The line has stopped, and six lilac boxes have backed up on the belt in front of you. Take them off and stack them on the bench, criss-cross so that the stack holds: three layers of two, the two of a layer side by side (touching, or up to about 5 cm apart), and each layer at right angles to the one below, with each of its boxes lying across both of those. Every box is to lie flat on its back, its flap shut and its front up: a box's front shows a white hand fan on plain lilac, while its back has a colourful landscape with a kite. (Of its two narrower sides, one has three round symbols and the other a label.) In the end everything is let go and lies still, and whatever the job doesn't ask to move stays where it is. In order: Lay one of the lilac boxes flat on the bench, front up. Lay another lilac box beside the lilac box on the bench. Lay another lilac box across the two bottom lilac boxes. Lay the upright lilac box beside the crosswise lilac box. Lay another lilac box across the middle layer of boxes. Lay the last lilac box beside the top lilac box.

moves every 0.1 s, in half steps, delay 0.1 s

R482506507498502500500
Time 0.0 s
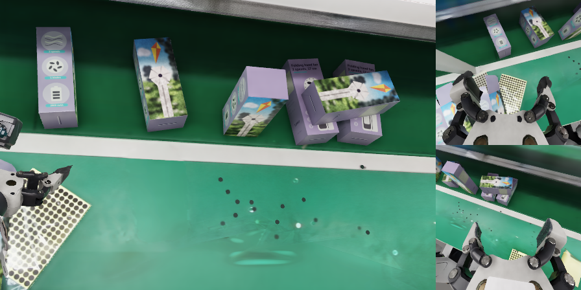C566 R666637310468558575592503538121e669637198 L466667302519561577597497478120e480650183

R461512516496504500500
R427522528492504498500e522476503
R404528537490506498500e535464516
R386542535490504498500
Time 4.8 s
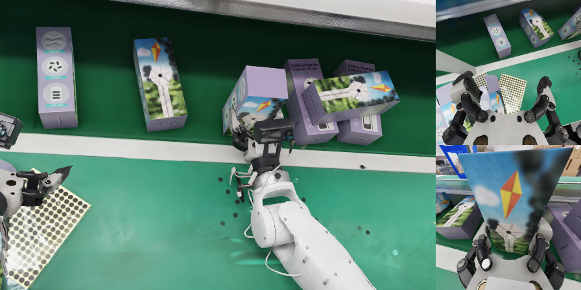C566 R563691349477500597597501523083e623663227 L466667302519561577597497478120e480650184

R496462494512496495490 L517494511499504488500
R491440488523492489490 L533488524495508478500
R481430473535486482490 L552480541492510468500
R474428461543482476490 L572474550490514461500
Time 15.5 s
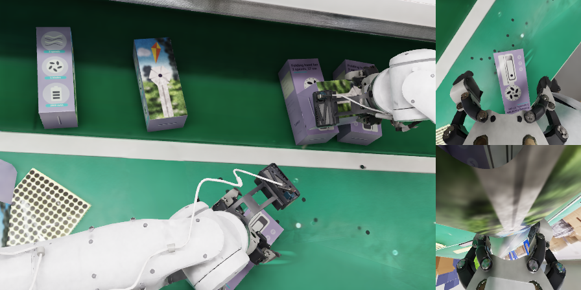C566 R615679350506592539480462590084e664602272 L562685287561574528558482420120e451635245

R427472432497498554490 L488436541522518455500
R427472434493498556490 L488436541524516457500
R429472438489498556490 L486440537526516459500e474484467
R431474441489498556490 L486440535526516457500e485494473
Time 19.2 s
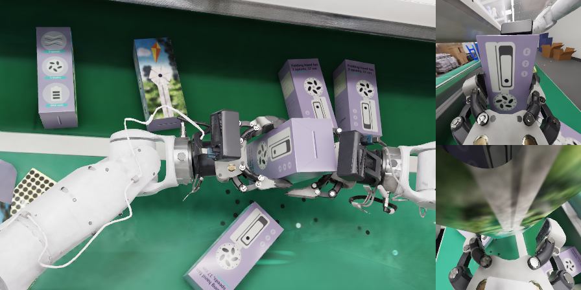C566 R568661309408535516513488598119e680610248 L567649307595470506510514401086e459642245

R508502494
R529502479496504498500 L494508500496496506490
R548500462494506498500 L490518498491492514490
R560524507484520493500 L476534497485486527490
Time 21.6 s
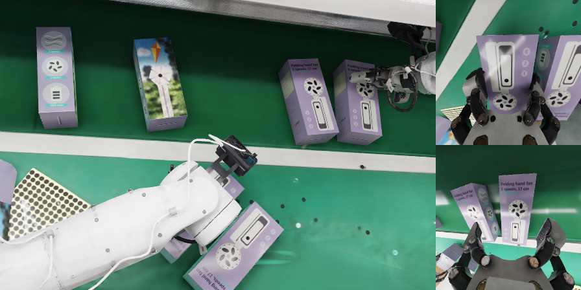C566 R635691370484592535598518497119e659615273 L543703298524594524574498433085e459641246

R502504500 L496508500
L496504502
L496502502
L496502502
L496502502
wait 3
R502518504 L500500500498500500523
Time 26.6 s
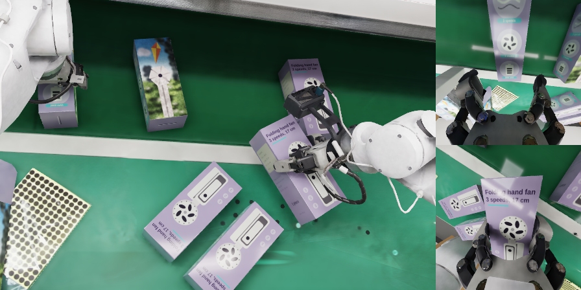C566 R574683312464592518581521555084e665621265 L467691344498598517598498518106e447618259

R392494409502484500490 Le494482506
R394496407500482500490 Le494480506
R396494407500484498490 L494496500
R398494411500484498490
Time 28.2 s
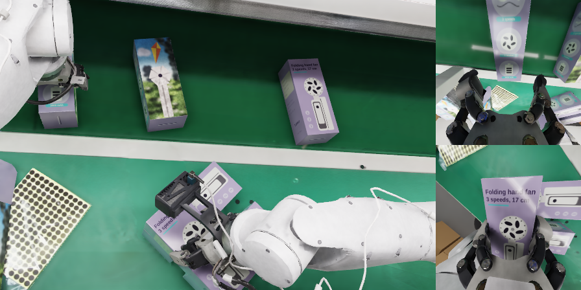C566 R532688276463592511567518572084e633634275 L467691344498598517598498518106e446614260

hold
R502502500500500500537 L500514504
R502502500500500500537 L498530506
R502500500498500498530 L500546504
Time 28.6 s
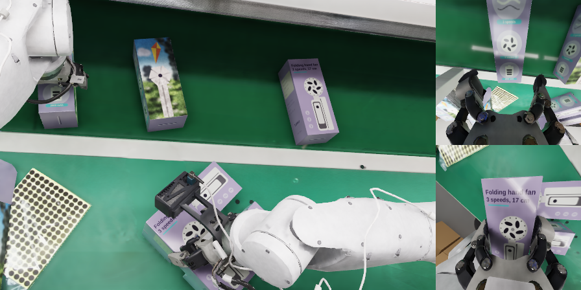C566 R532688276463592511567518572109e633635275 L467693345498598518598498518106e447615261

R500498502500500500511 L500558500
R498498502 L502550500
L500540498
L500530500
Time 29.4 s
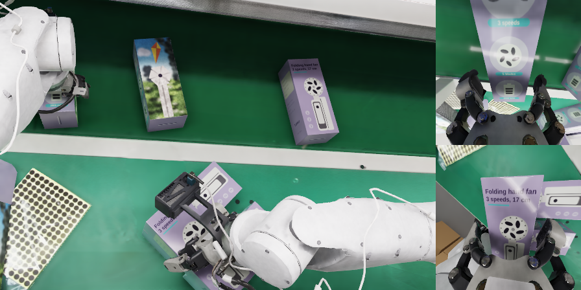C566 R532688276463592511567518572120e633635275 L466705346498598518598498519106e452619262

L502504498
L502502498
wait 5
L500500500500502500460
L500500500500502500460
L500500500500500500460
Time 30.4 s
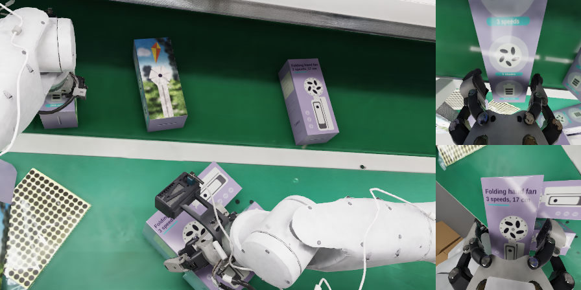C566 R532688276463592511567518572120e633635275 L467705346499598518598498518076e452619262

L498500500500500500470
L498500500500500500476
L498500500500500500478
L498498500500500500479
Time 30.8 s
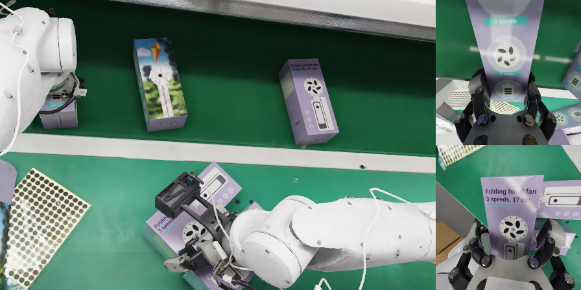C566 R532688276463592511567518572120e633635275 L467705346499598518598498518067e451619262

L498498500500500500479
L496490500
L498482500
L508466500510514502490
L518452501518526505490
L534454492526538507490
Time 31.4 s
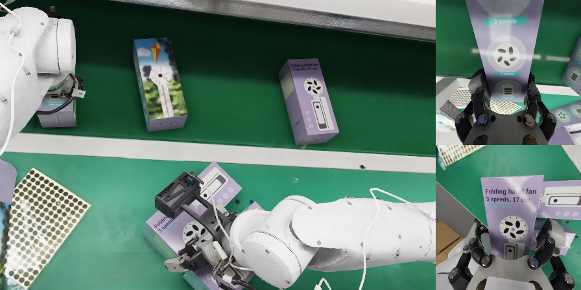C566 R532688276463592511567518572120e633635275 L468699345498597523600499509067e447617259

L549462486530548507490
L559466479530552507490
L559466479530550507490
L561464477530550507490
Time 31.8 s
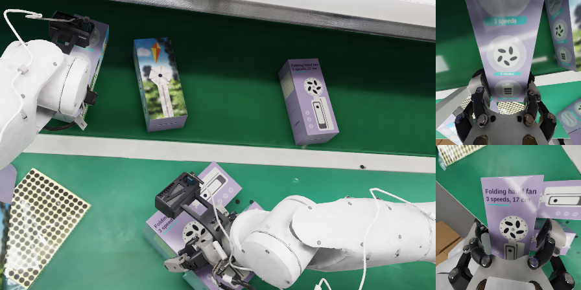C566 R532688276463592511567518572120e633635275 L478692342504590544596508475067e439614250

L561464477530550507490
Re498508494 L563464475530550507490e478494459
Re498508494 L565464473530550509490e480494461
R502488496 L567462471532548508490
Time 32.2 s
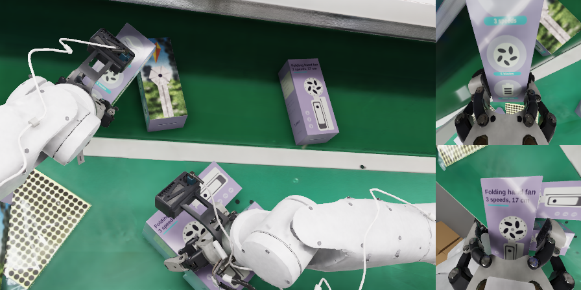C566 R532688276463592511567518572120e634635275 L490685338517579559580523445067e433611242

R504476496 L567460471532548508490
R518448503 L568462467530546509490
R532426508500500504500 L570460467530546509490
R562426537503500512500 L572458465532548510490
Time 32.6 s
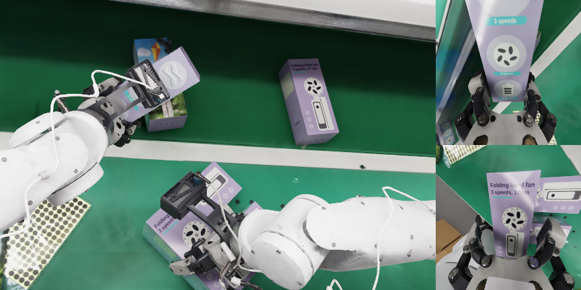C566 R536679275462592510566520572120e640632274 L503677332534566567556543429067e431609237

R589440558505500518500 L570458465531546512490
R603444571505502518500 L566460463531546512490
R601444569503502518500 L566458463532546510490
R585424570499504514500 L560456463531546512490
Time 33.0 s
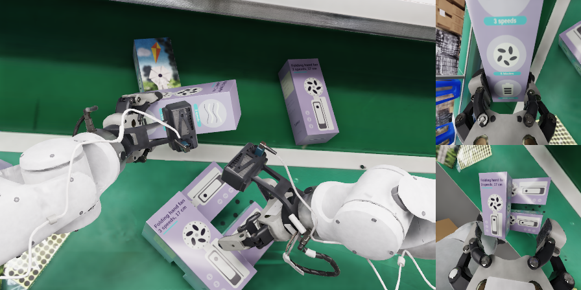C566 R554666287449586511561527574120e658626268 L516670325552554566526564428067e429607235

R573408568496506508500 L560454463533546512490
R543390566492506502500 L556454463533544512490e497498488
R523384561484508495500 L552454460533544512490e496498490
R476418539475508485500 L550454458534544510490
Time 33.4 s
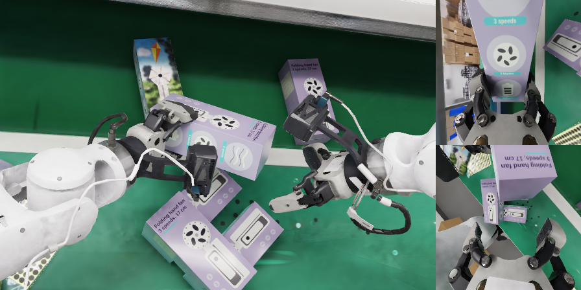C566 R564647297449586503563536569120e663617268 L528661317568545558496581442067e428605233

R443456521469510478500e407434596 L548456458533544512490
R432498499473506479500e416444574 L542458464529540511490
R444524497479504481500 L538462470526534509490
R460542490487502489500 L525472481518522505490
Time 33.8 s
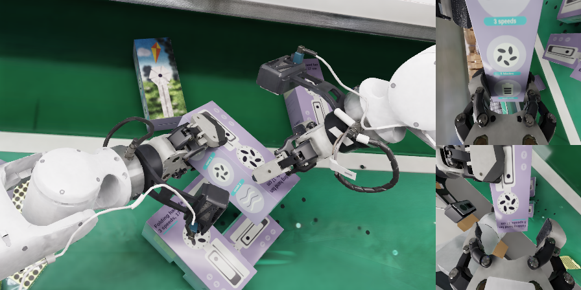C566 R552644298460591488572539557120e650609281 L536654309580540545475590465067e428604233

R476546491 L515482489510512500490
R488540493e500492502 L508488496506506500490
R490530494e504480504 L506490500
R502514502 L504492500
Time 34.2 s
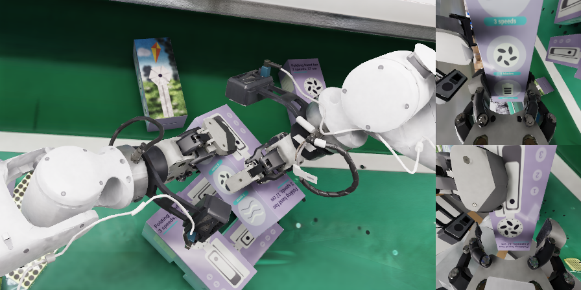C566 R548651297461591486573540555120e646609283 L538653308582539543472591470067e428603234

R504506502 L504492500
L504494500
L504494500
L502494500
L502494500
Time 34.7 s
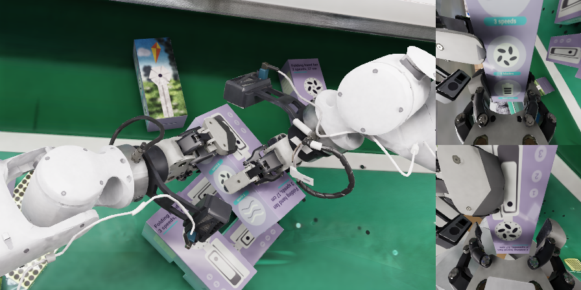C566 R548652297462591486573539555120e646608283 L538652307582539542472591471067e428603234

hold
hold
hold
hold
R500500500500500500460
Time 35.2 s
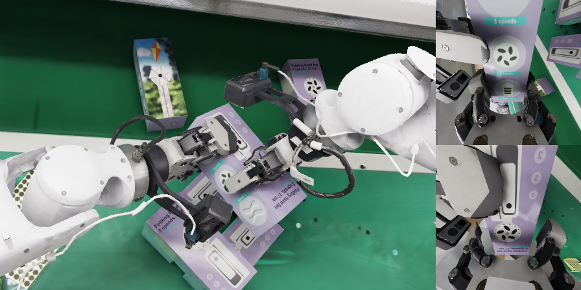C566 R548652297462591486573539556120e646608283 L538652308582539542472591471067e428603234

R500500500500500500460
R500500500500500500460
R496500498500498502469e502484502
R496500498500498502475e502484502
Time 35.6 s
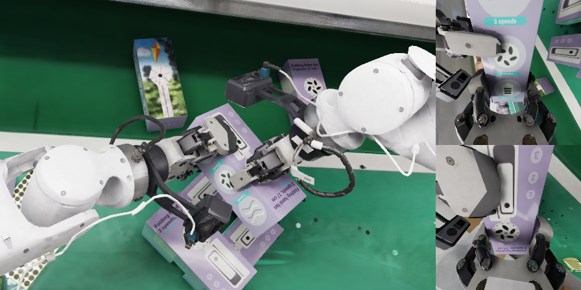C566 R549652297462591486573539555083e646607283 L538652308582539542471591471067e428603234

R498498498500500500476
R498498498500500500476
R498500498500500500476
hold
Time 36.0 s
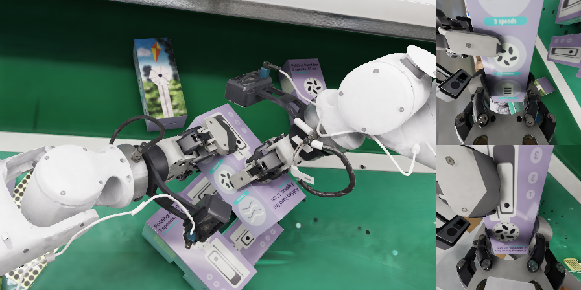C566 R549652297462591487574539555083e647606283 L538652308582539542472591471067e428603234

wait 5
L502500498500500500540
L502500498500500500540
L500502498500500500536
Re506466504 L496506500498500502517
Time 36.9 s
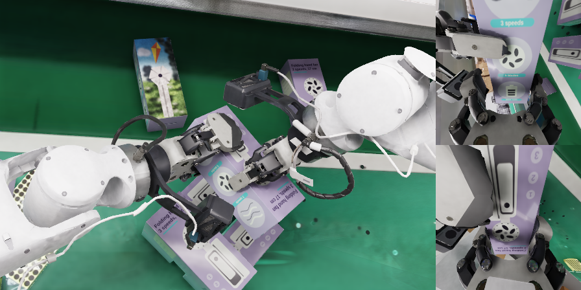C566 R548652297462591486573539556083e647605284 L539651307582538542473592472105e428603233

R502498504e506460504 L480500491498500502505
R508498508 L467492484
R506506502502500498490 L449490487490486498500
R508514498504498498490 L436492493478474495500
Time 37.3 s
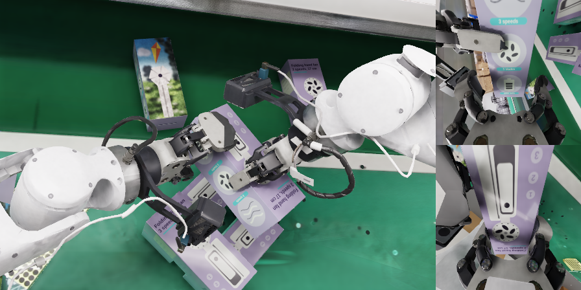C566 R549652297462592487573538556083e648601284 L533649306581538544475591467110e426599229

R524542495512494493490e516478495 L435508511470466495500
R538564494519490487490e520478493 L443518527466460494500
R543588486523488479490 L444524531466460492500
R535600480525488477490 L442524531466460492500
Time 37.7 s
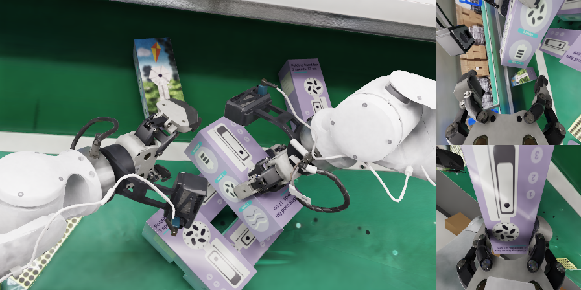C566 R555664297471596498572523565083e648601283 L521651310570545555493581442110e425594224

R526594469521488477490 L432528533466460494500
R520584467519488477490 L430526535466460494500
R513570477513490483490 L426526534466460494500
R511564483507494488490 L424524532468460494500
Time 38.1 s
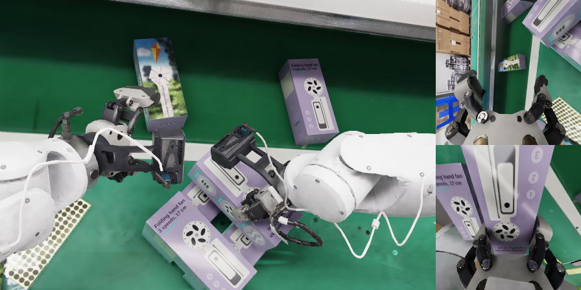C566 R558680292485598511569502573083e645603285 L508657316556557560517563424110e424592223

R510550494504498492490 L421522528468460494500
R508540496 L421520524468460492500
R508524498e502514496 L421516516470462493500
R508516498e504512496 L423514510470464495500
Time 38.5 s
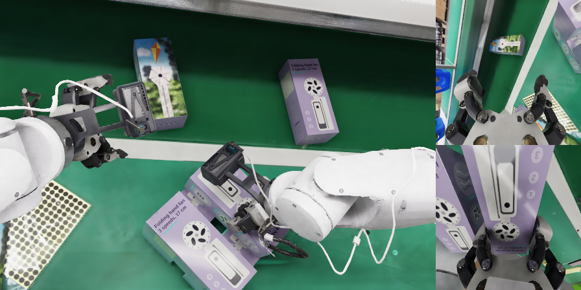C566 R558688292488598514568498573083e642606285 L493662320542569559544541420110e424591223

R506510498 L442510507478472497500
R508506502 L458506506486480497500
R508504502 L476504503492490500500
R508504502 L488500503
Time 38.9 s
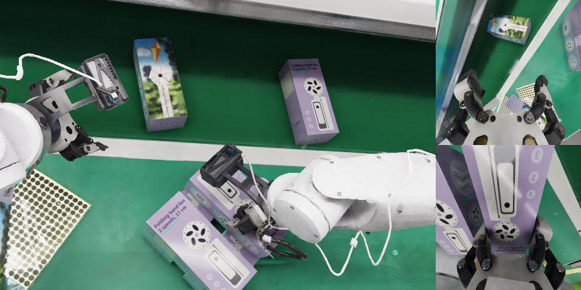C566 R558688291487598513568499573083e642608285 L484664321535575556556531423110e424591222

R508504502
R508504500
R508504500
R506504500
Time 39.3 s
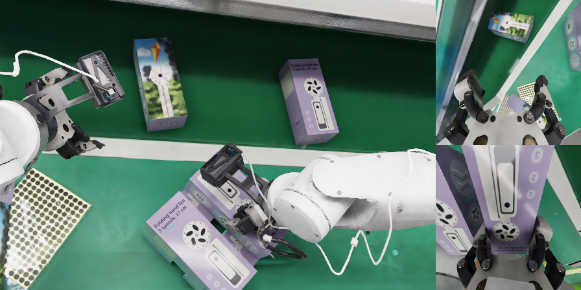C566 R558688291487598513568499573083e642607285 L484663321535575556556531423110e424590222

R506504500
R504504500
R504502500
R504502500
R504502500
R504502500
R502502500
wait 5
R502502498500500500524
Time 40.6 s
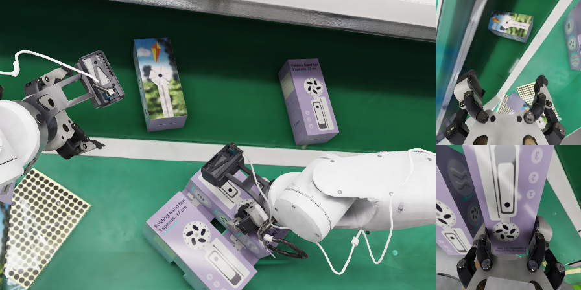C566 R558688292487598513568499573083e642607285 L484663321535575556556531423110e424590222

R502502498500500500524
R502500500500500500519
R494496500
R496470498500500502500
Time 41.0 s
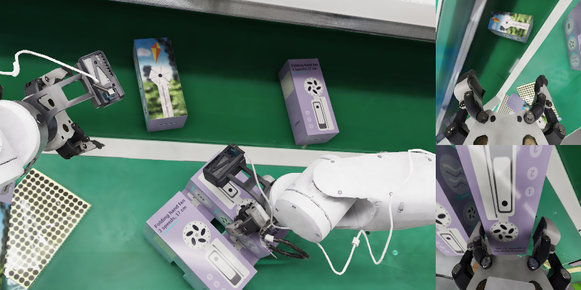C566 R559689292488598513568498573106e643606285 L484663321535575556556531423110e424590222

R500448496500502500500
R522440537500512500500
R546444574500520502500
R565464609502526500500
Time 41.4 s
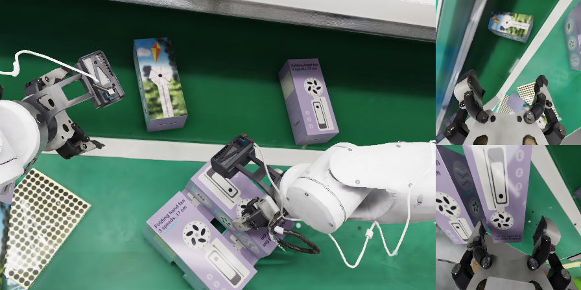C566 R564679297489599513573499568106e646602284 L484663321535575556556531423110e424590222

R570484618502528500500
R574512616502530498500
R577530614502530496500
R577542608502528494500
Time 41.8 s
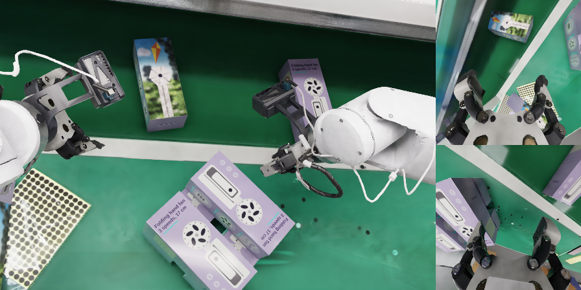C566 R579680321493599516585497552106e652600282 L484663321535575556556531423110e424590222

R577548606504528492500
R575540606504528490500
R575530606505528488500e469524513
R571518606505528488500e461522514
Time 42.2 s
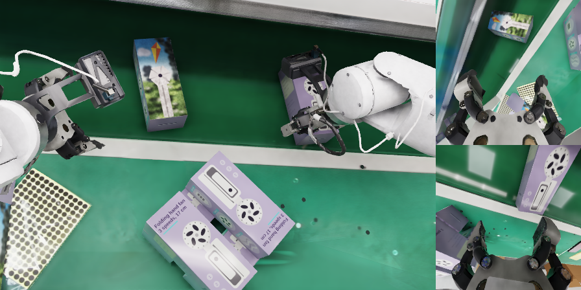C566 R595687344504598520593489534106e649603283 L484663321535575556556531423110e424590222

R565512599504526490500
R543516572504520492500
R524524543502514494500
R505520514500506498500
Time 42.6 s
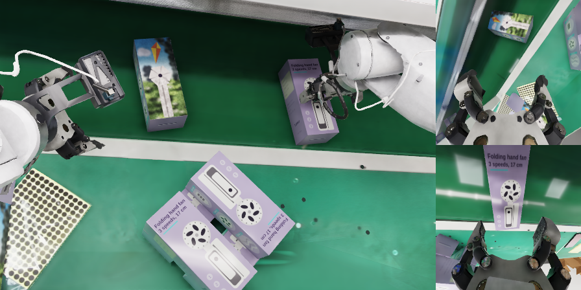C566 R605691359513597521597483519106e642606285 L484663321535575556556531423110e424590222

R500508502
hold
hold
hold
R498518502500500500514
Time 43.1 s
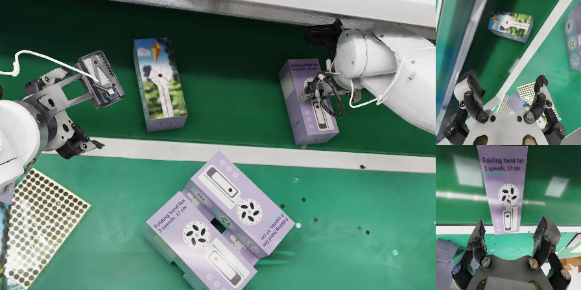C566 R605692359513597521597483518106e640607286 L484663321535575556556531423110e424590222

R498536504500500500514
R498552504500500500509
R498560504
R498552502
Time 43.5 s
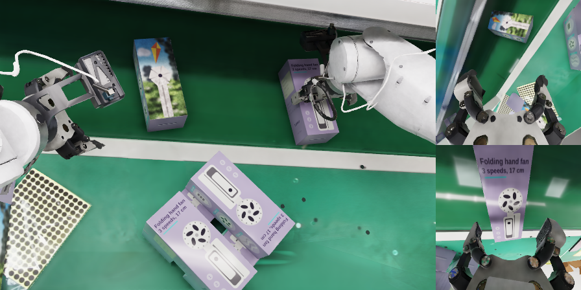C566 R605701361514597522597482518119e636611286 L484663321535575556556531423110e424590222

R498542500
R498530502
R498524502
R498512502
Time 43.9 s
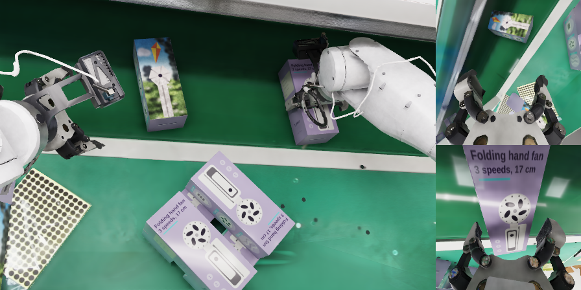C566 R605708361514597521597482518119e633615286 L484663321535575556556531423110e424590222

hold
hold
hold
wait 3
R500500500500500500460 L500500500500500500510
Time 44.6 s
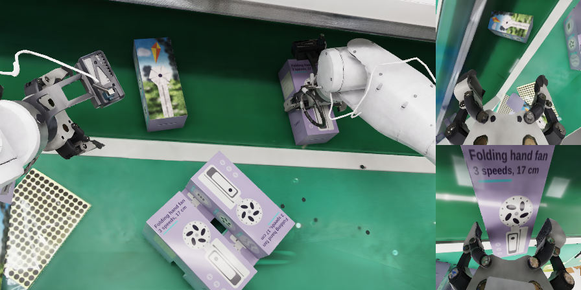C566 R605708361514597521597483518119e632616286 L484663321535575556556531423110e424590222

R500500500500500500460 L500500500500500500510
R500498500500500500460 L500500500500500500507
R500498500500498500470
R500498500500498500474
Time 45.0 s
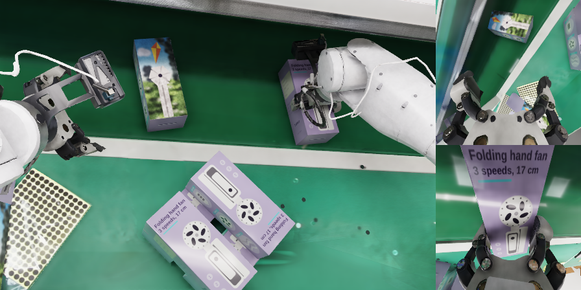C566 R605708361514597521597482518084e632616286 L484663321535575556556531423119e424590222

R498498500500500500475
R500500500500500500475
R500500498500500500475
R500492500
R500488500
